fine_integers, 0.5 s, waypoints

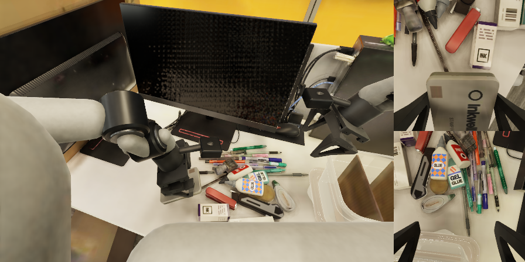R 365 -213 192, 6 43 -90, 99 -13 1, 79. L 302 81 115, -1 -35 -94, -99 -11 5, 69. Base. Camera 61 60 538, 69 0 -72, 0 -100 0
36523,-21254,19237,-21055,-18579,-4948,7850,30177,8149,11473,21350,-18930,3344,6861,0,0,0

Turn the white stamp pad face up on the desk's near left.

36350,-21200,19180,-21063,-18578,-4957,7847,29320,11055,8237,23822,-20547,284,6263,-2,-4,-1
